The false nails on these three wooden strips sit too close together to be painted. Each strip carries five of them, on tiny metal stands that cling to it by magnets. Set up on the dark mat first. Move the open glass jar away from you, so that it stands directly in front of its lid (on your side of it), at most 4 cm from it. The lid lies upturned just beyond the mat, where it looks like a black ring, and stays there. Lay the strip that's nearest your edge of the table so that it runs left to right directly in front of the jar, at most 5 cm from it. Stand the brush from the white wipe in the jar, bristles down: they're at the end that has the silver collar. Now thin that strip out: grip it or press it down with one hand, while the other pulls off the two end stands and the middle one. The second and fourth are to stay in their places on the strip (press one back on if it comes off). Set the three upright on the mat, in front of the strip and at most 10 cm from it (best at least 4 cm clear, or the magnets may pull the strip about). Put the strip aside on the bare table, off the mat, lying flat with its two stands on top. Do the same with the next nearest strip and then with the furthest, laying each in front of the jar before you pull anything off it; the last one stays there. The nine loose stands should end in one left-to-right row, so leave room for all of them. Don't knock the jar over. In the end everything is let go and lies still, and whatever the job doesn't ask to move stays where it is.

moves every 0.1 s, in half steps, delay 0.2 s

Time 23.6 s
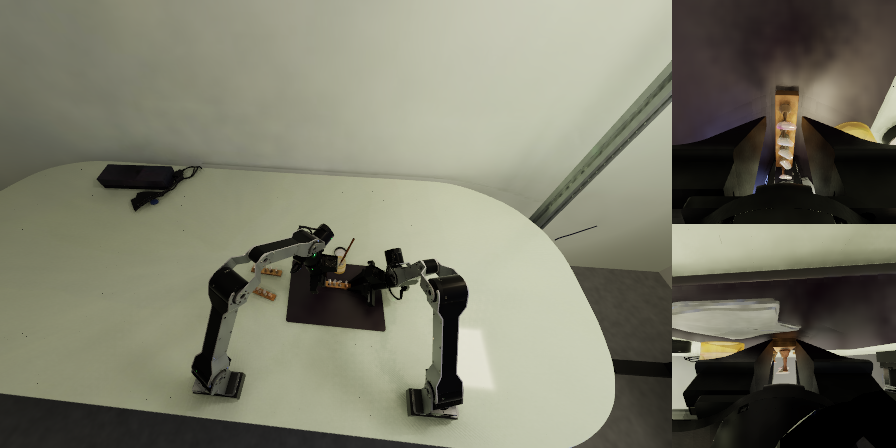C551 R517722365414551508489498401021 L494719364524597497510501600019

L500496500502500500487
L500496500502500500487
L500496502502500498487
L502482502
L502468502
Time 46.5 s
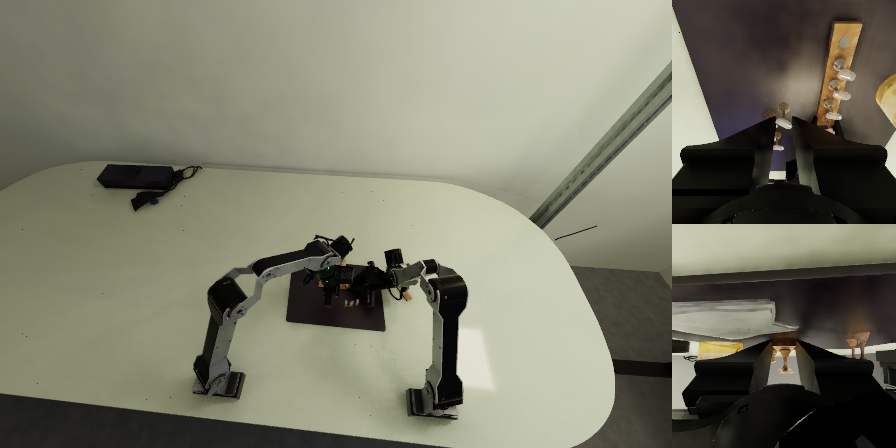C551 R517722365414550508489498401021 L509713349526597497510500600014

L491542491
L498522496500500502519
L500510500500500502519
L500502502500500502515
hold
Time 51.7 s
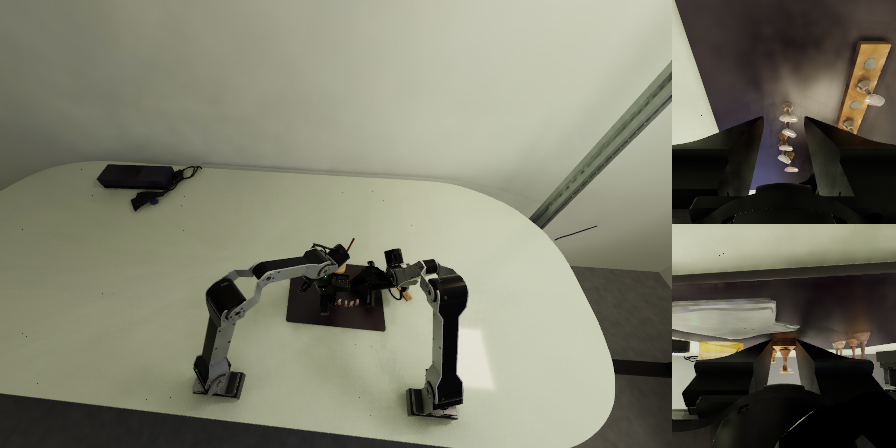C551 R517722365414551508489498401021 L504715348523597496510502600036

L554496568
L532514554
L515532535
L499538516
L497536508
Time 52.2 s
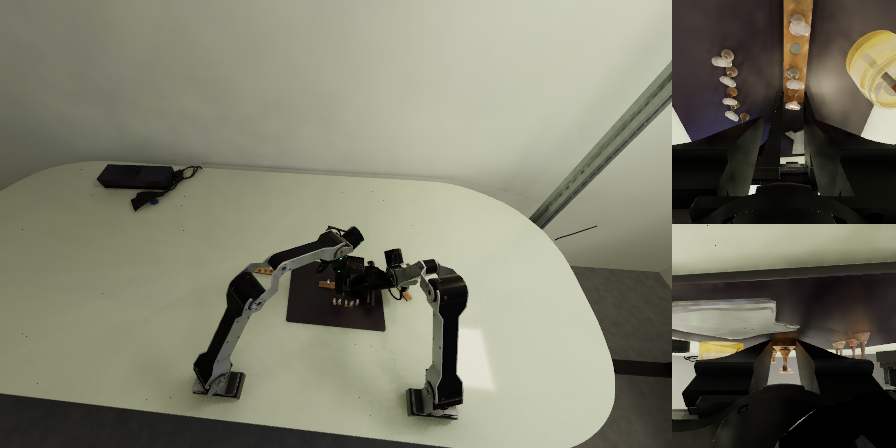C551 R517722365414551508489498401021 L515714361525597498510500600036

L496518504500500500464
L496508504500500500464
L498502504500500500477
L498502504500500500488
L496502502498500500488
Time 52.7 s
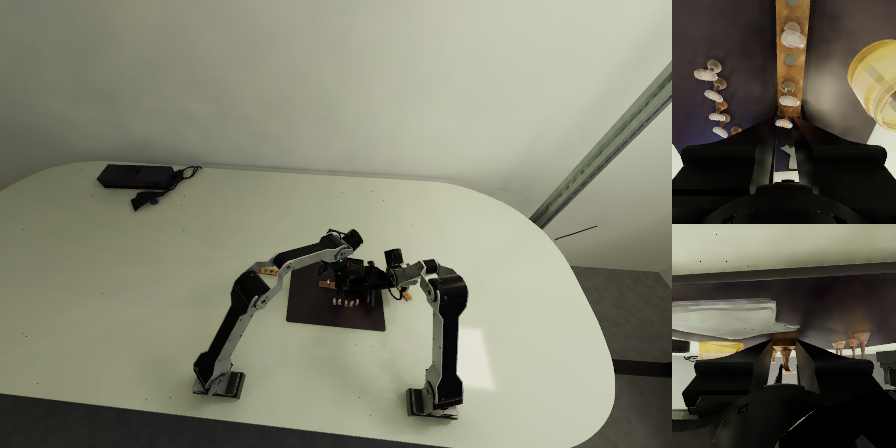C551 R517722365414551508489498401021 L515718361524597498510500600013

L496504502498500500488
L496488502
L496474502
L497460488
L500448476
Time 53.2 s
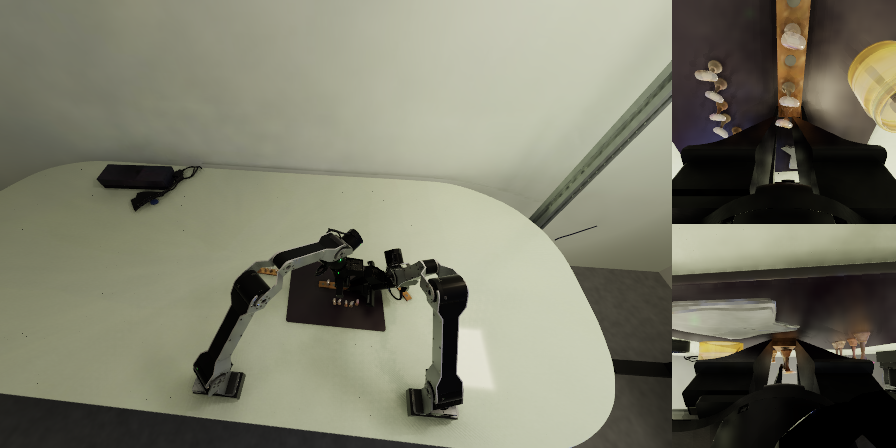C551 R517722365414551508489498401021 L514718361523597496510502600013

L502458480
L505476486
L501494492
L500498494
L500498496
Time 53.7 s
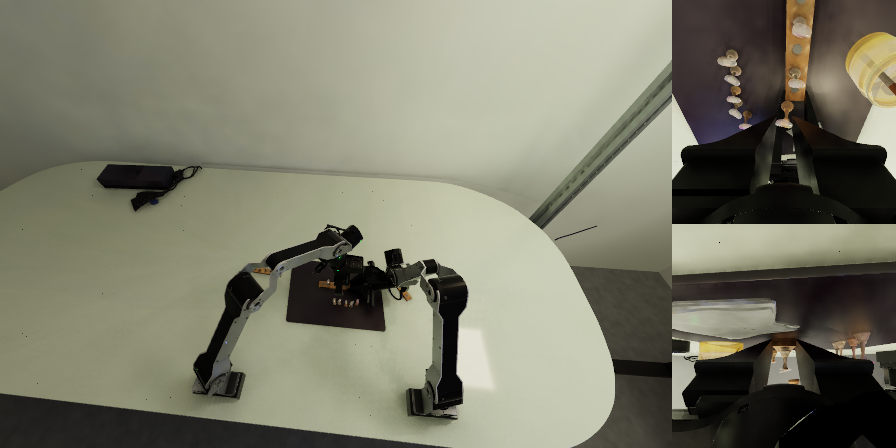C551 R517722365414551508489498401021 L514711359525597498510500600013

L502496496
L502498496
hold
hold
hold
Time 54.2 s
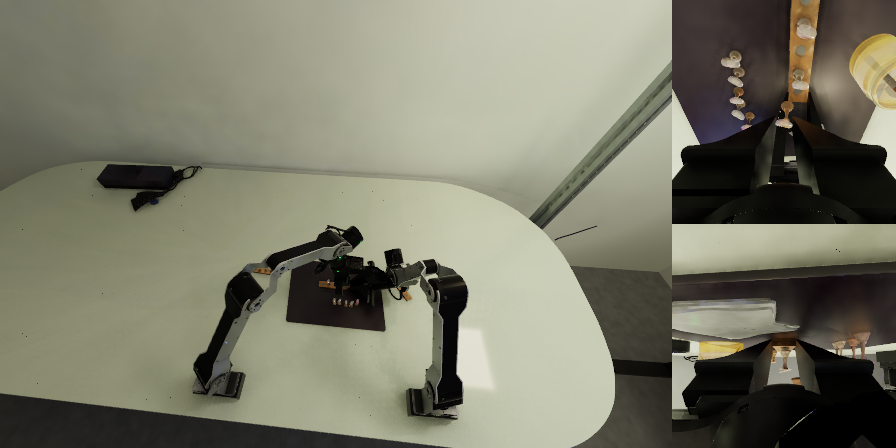C551 R517722365414551508489498401021 L514711359525597497510500600013

hold
L471502484
L441506469
R500478500500504498490 L421508460
R500456500500506500490 L417506463
R514438501502510500490 L445524470
R528438502500512500490 L476542478
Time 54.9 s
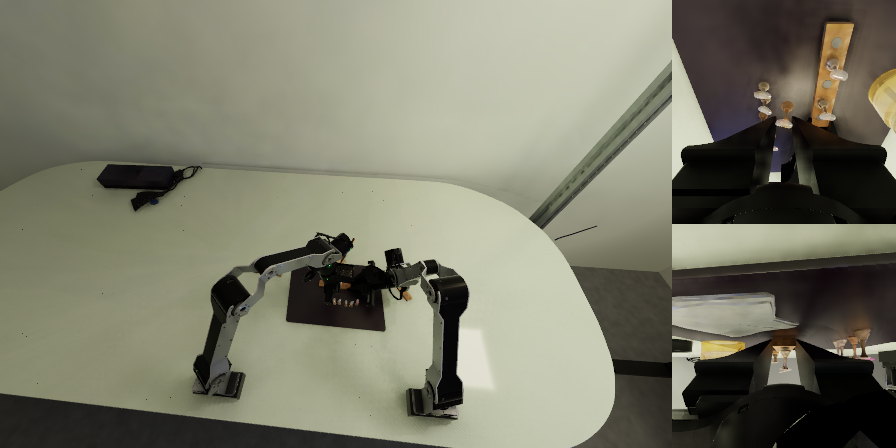C551 R517719366415551511486498401021 L502713351523597497510501600013

R571462504500514500490 L495544486
R609486513500518500490 L497536490
R630502513498522500490 L502520494500500500519
R625502512498520500490 L502508498500500498519
R623500512498518502490 L502502500500500498516
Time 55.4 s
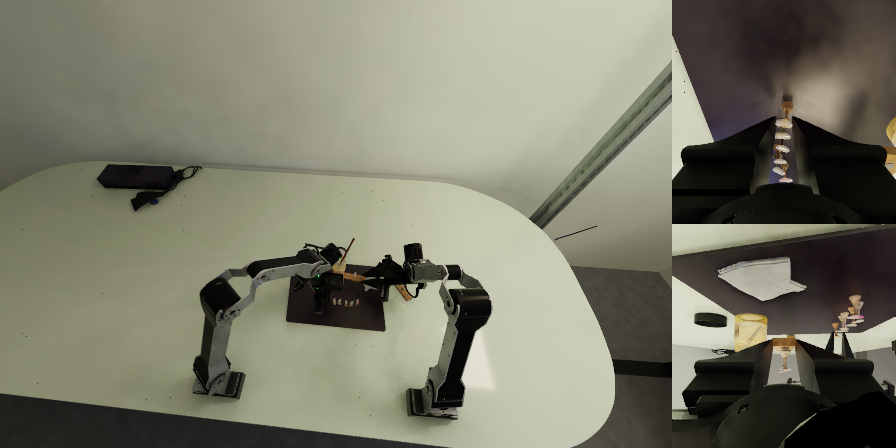C551 R536711367417551521474499403021 L499720349524597497509500600015

R624496516498518502490
R626498520500520500490 L502478502
R626496522500520500490 L502458502
R626498520500520502490 L474444506502502500500
R628498520500520502490 L453434516
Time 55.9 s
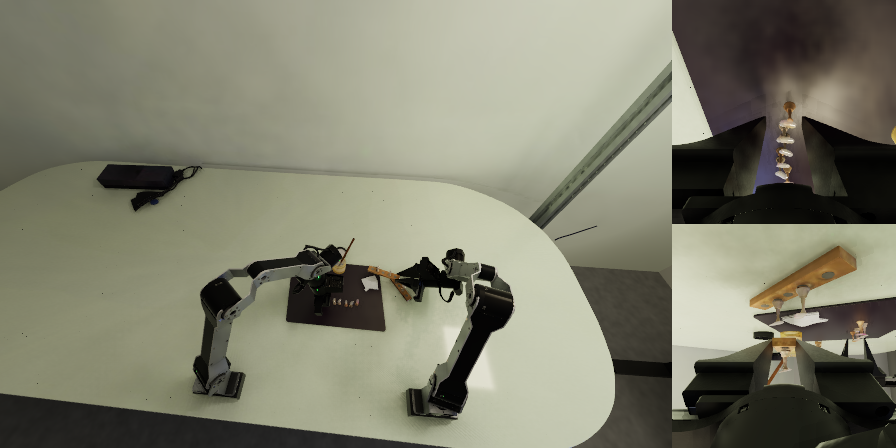C551 R566711369421552533460498408021 L498719348523597496509502600031

R614510519500518502490 L418454531502502498500
R600520518502514500490 L399476544
R557542511502508500490 L388498549
R523556506 L390506549498498498500
R504550502 L392508551498498498505
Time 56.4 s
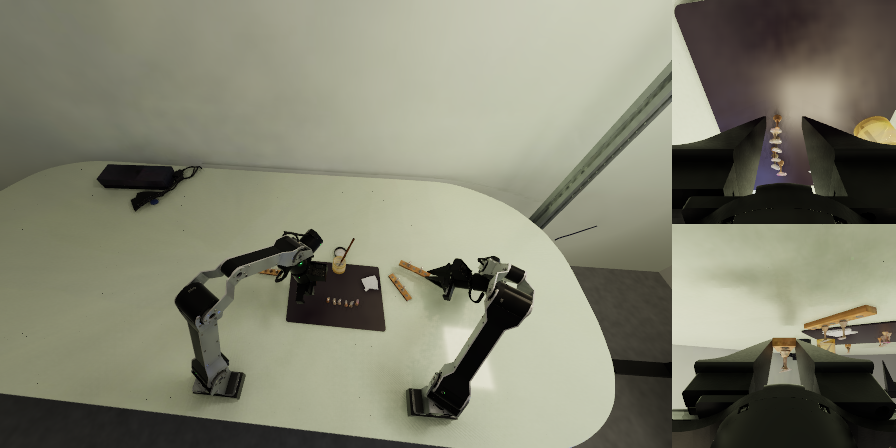C551 R591715372426551544448498415021 L481710355524597498513499599031

R498538500 L392506553498498498505
R498520500500498500518 L392506553
R498508500500498500518 L392508555
R498502500500498500515 L392508557498498498500
L392508555
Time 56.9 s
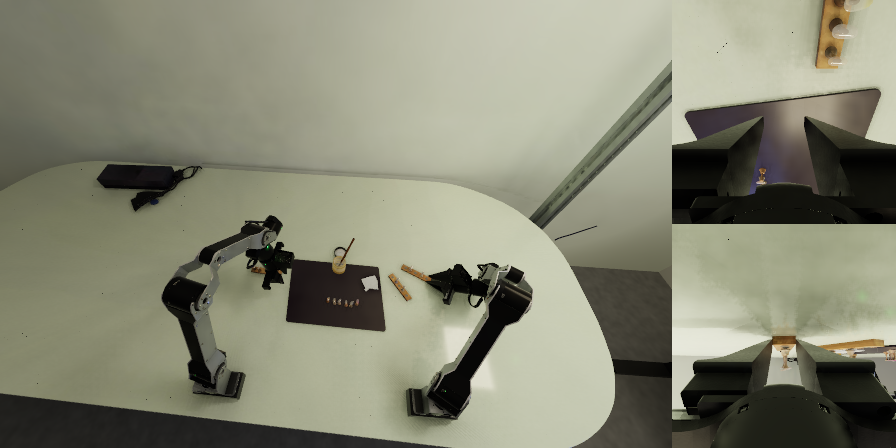C551 R591723372426551544447497415036 L455712367524597497515500599036

R509484493 L402508552
R523468486 L410508548500498498500
R529446486 L433506538
R533430491 L448504526
R520452496 L473502514
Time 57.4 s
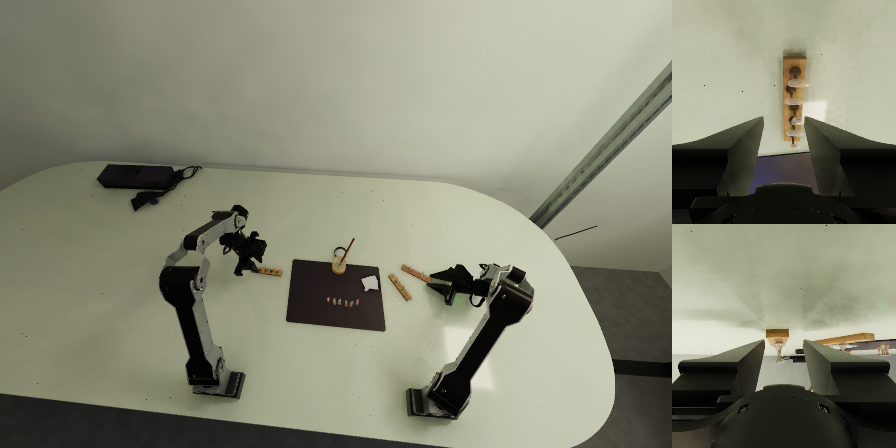C551 R593718370425550542449496414038 L433714378524597496515500599036

R510480501 L491500507
hold
hold
hold
hold
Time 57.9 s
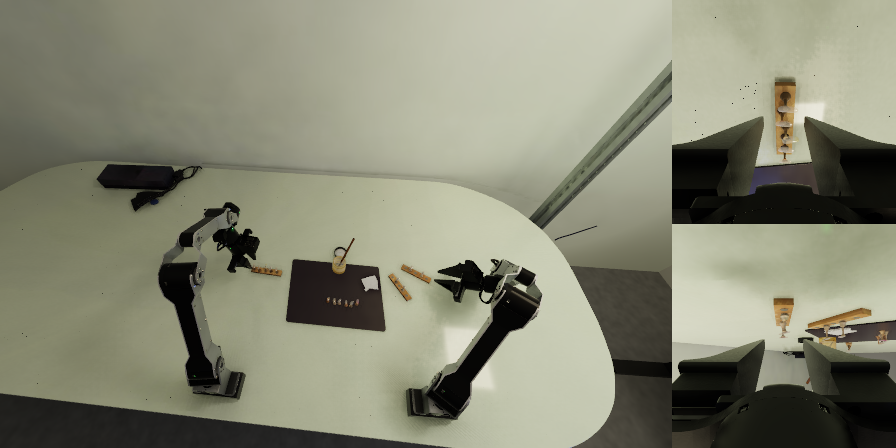C551 R596712370425551543449498414038 L430714380524597496515500599036

hold
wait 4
L500518500
L500534500
L500548500
L500554496
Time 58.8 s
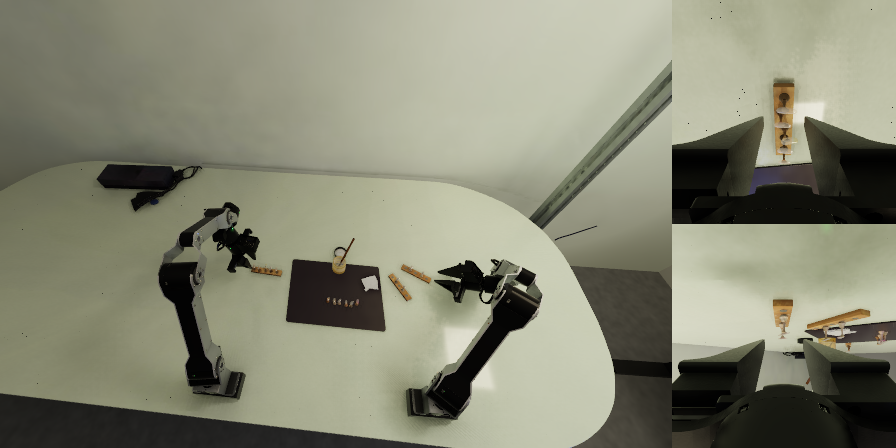C551 R596712370425551543449498414038 L430716381524597497515499599036

L500544496
L500530496
L500514500500500500464
L500506500500502500464
L500502500500500500477
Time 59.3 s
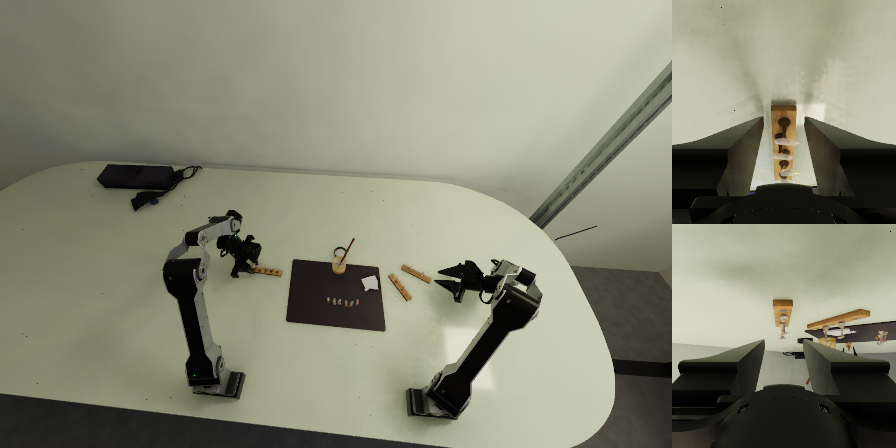C551 R596712370425551543449498414038 L430724380524597496515500599023

L500502500500500500480
L500504500500500500480
L500502500500500500480
L500478500
L500454500
L500442500
L499436510
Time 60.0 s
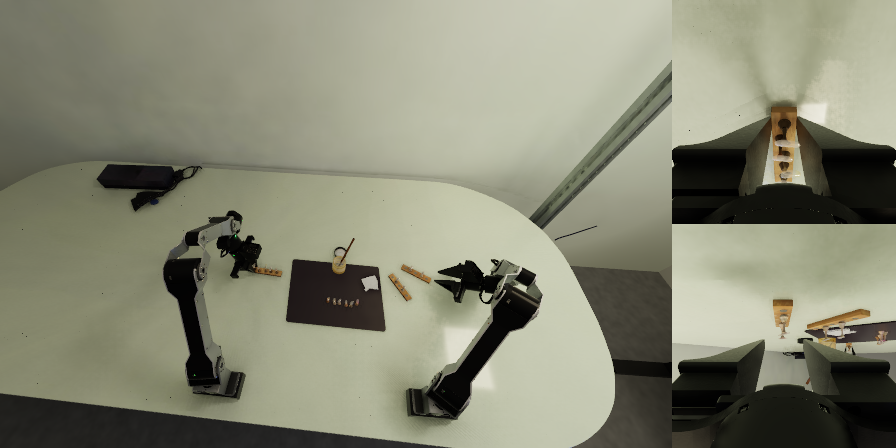C551 R596712370425551543449498414038 L430722378525597493515503599021

L501458508
L500480504
L500492500
L500496500
L500494500
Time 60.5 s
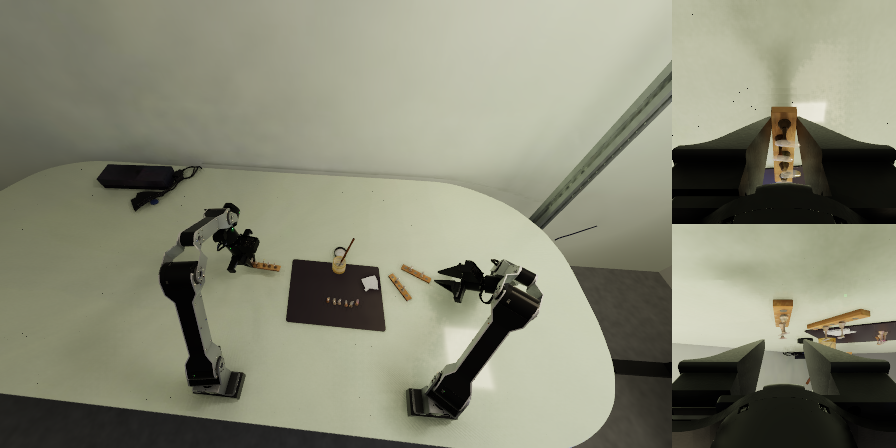C551 R596712370425551543449498414038 L430715380525597496515501599021

L500496500
L500496500
hold
hold
hold
hold
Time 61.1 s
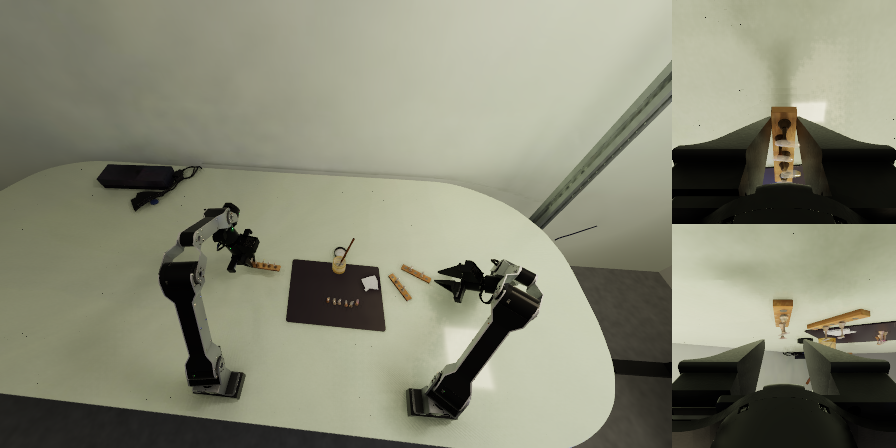C551 R596712370425551543449498414038 L430714380525597496515500599021

hold
R472500496500496500500 L524500494
R445500494500492500500 L545500490
R403498490500486500500 L585500481500500500490
R373498488500480500500 L610500475500500500490
R358498484500478502500 L626500470502502500490
R358498482500478502500 L628500469
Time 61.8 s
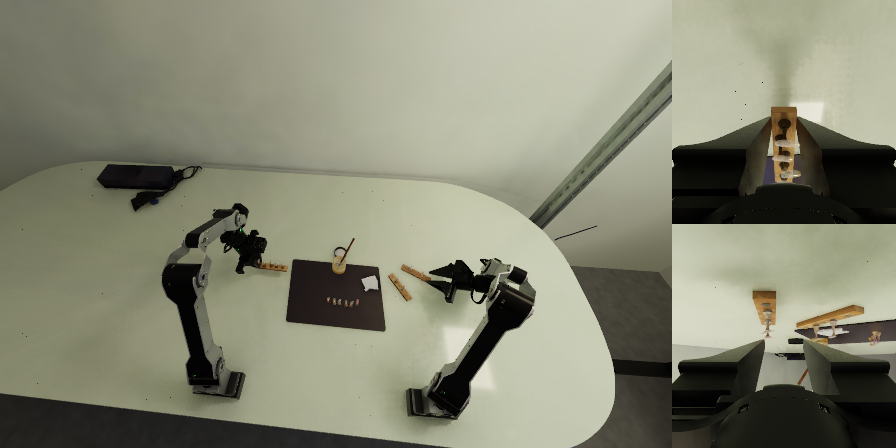C551 R581712369423552537455498410038 L442714377524597496512501599021

R360498479500478502505 L628500469502502500490
R360496481502478502505 L628500469
R360498481502478502505 L628502469502502500490
R360498479502476500500 L626504470
R374510484502478500500 L624508474502502502490
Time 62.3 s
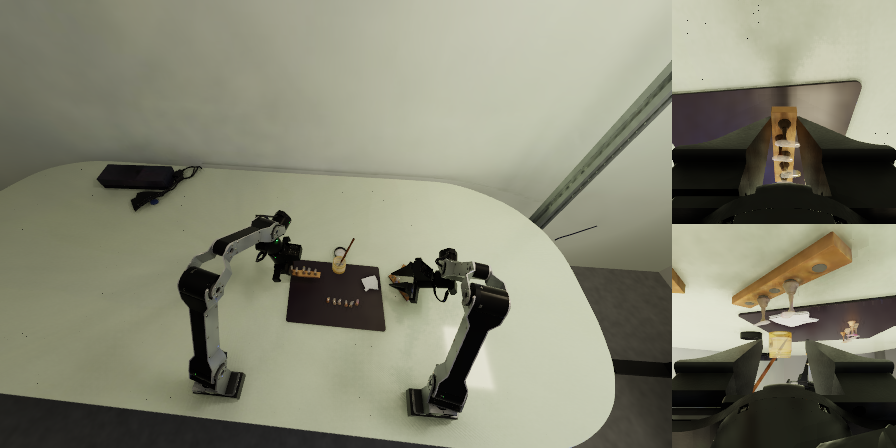C551 R548712367417551523472498404043 L472713370525597497509501600021

R389522489502480500500 L624514474
R413538495500484500500 L587538483
R432550498498486500500 L549558490
R452542502498492500500 L514556497
R466528505 L500548496
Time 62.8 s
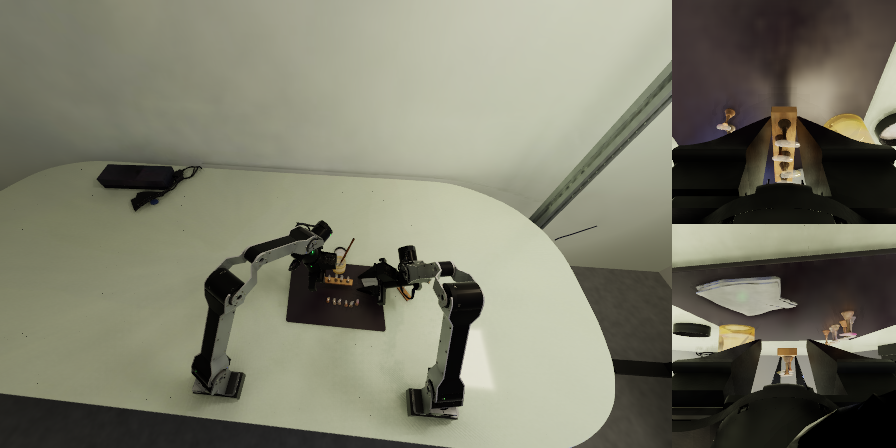C551 R523718365415551510487498401044 L495718366526597498511499599021

R482512503500498500460 L498526498498498502514
R490502503502498502460 L500512500500498500509
R496498502500500500470 L500506502500498500507
R496498500500500500480 L500504500
R496498500500500500480
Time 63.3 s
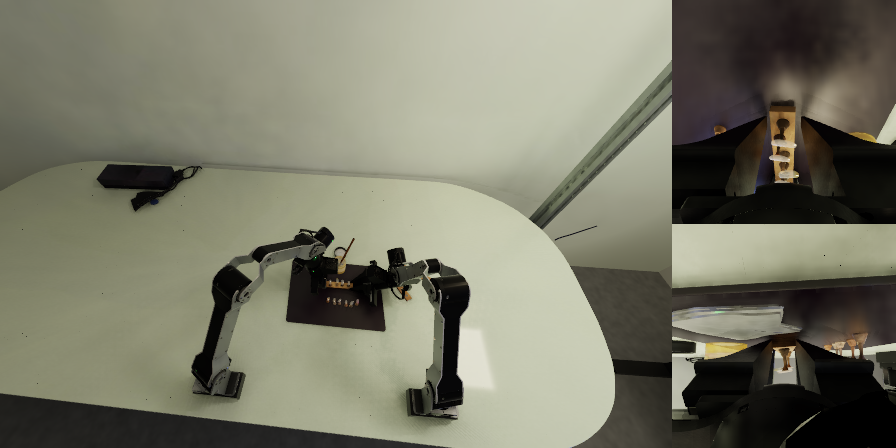C551 R519722366415551508489498401022 L495723365525597497510500600030

R496498500500500500480
R498500500 L500482502
L500462502
L500466502
L504478506
L502494502
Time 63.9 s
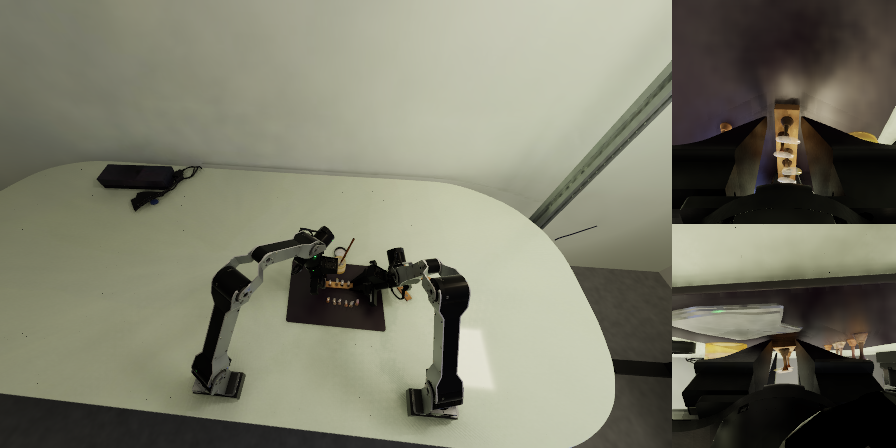C551 R519722366415551508489498401022 L495720365524597497509501600030

hold
hold
hold
L498500500500500500470
L500500500500500500470
L500500500500500500484
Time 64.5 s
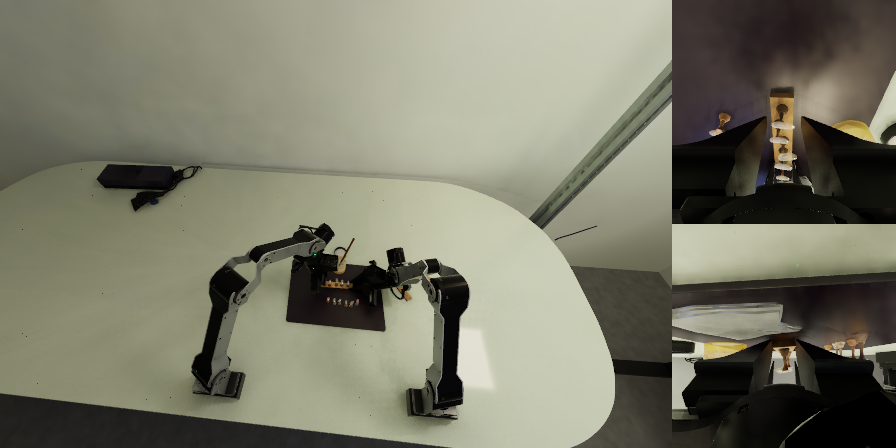C551 R519722365415551508489498401022 L495719365525597497509500600017

L500500500500500500484
L500500500500500500484
L500484500
L500470500
L499460484
L498452472
L499474436
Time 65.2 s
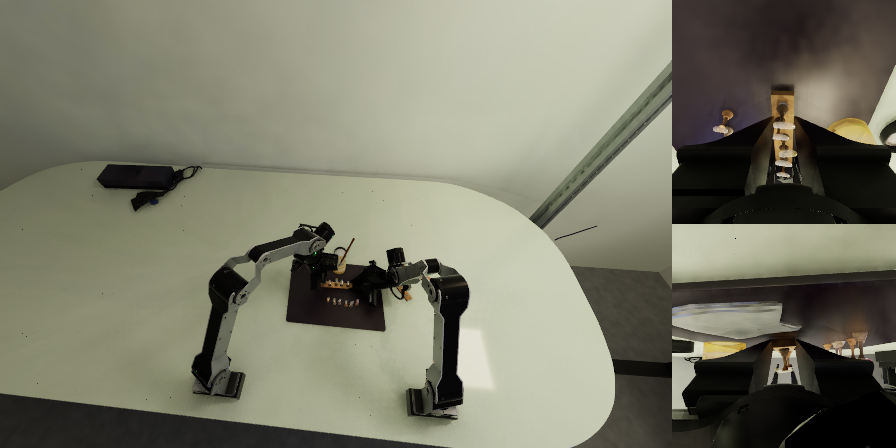C551 R519722365414551508489498401022 L495715365524597496509502600017

L498500404
L497534416
L496550450
L494546480
L493538491
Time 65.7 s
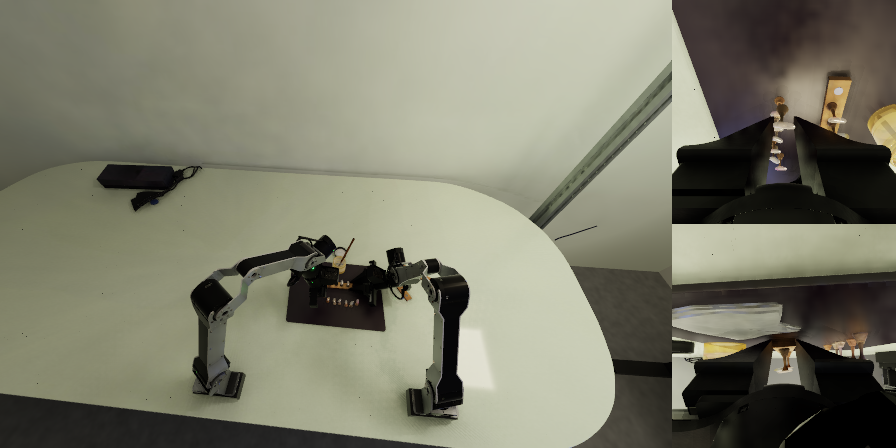C551 R519722365414551508489498401022 L495716350526597497510500600017

L498522496500500502516
L498510500502500502516
L500502500502500500513
hold
hold
